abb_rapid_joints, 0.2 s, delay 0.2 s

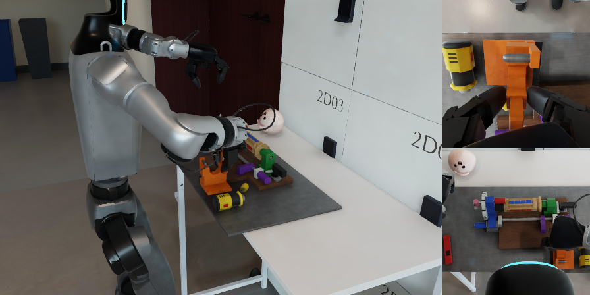R joints -36 -60 51 -3 -45 -36 0, 246 -90 70, 0 -2 -100, 0 100 -2, 18, tips -14 73 126, -15 100 124, -50 44 59. L joints -55 87 -60 -32 0 45 -3, 321 213 199, 16 -4 -99, 95 -25 17, 51, tips 13 53 125, 14 113 132, 46 41 54. Camera -90 -920 514, 34 85 -40, 93 -37 1
T_ROB_R: MoveAbsJ [-36.5,-60.3,51.1,-2.8,-44.8,-36.0,-0.1], vmax, fine, tool0;
T_ROB_R: g_MoveTo 18.4;
T_ROB_R: Set_thumb [-14.4,72.5,125.7];
T_ROB_R: Set_index [-14.9,100.2,123.8];
T_ROB_R: Set_middle [-50.2,43.9,58.6];
T_ROB_L: MoveAbsJ [-54.6,87.1,-60.0,-31.5,-0.3,45.4,-3.0], vmax, fine, tool0;
T_ROB_L: g_MoveTo 51.3;
T_ROB_L: Set_thumb [12.7,52.6,125.0];
T_ROB_L: Set_index [14.0,112.8,131.9];
T_ROB_L: Set_middle [46.0,40.5,54.2];

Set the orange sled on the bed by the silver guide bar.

T_ROB_R: MoveAbsJ [-30.5,-55.5,47.8,-16.0,-42.3,-8.3,14.6], vmax, fine, tool0;
T_ROB_R: g_MoveTo 0.0;
T_ROB_R: Set_thumb [-14.4,72.6,125.7];
T_ROB_R: Set_middle [-50.2,43.9,58.4];
T_ROB_L: g_MoveTo 55.8;
T_ROB_L: Set_thumb [12.6,52.8,125.0];
T_ROB_L: Set_index [14.0,112.4,131.9];
T_ROB_L: Set_middle [46.0,40.5,54.1];
